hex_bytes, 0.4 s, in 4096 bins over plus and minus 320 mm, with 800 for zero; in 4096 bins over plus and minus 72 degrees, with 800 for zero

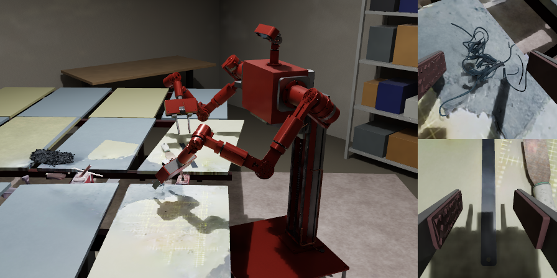R -127 730 2117, 15 82 -56, -97 0 -25, 49. L -189 774 1616, -48 73 49, 61 -13 78, 80. Camera 827, 0 34 94, 100 0 0

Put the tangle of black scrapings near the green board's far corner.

800800800800800800791A24A89AC77817F48B52F7
